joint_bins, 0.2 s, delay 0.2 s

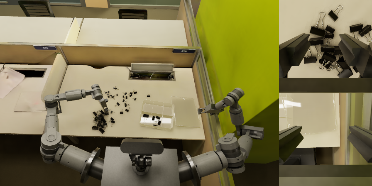R joints 128 -43 -79 -114 65 134 43, 402 -478 272, 24 3 -97, -4 -100 -4, 74. L joints 22 53 -8 -86 -76 74 -13, 504 332 90, 2 -2 -100, -80 -61 0, 51. Camera -178 8 1437, 54 1 -84, 4 -100 1

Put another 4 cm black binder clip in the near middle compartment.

128 128 128 128 128 128 128 255 132 130 129 133 130 123 130 181
